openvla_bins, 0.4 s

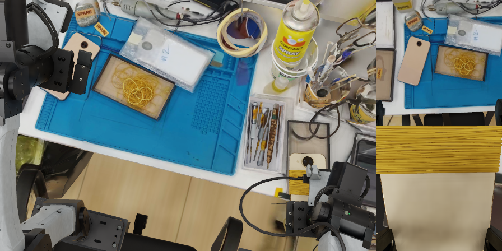R 253 195 971, 3 19 98, 100 4 -4, 75. L -217 -115 788, 13 -28 95, 96 26 -6, 98. Camera 1053, 0 -21 -98

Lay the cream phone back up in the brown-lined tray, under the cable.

128 128 128 127 128 128 156 128 128 128 128 128 128 255
